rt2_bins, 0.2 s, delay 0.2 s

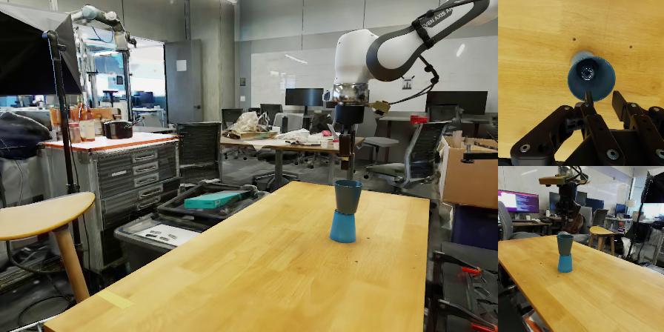R 462 -65 223, -1 2 -100, -11 99 2, 32. Camera 249 816 400, 50 -84 -21, -86 -51 0

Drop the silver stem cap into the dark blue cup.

0 128 128 128 129 128 129 11
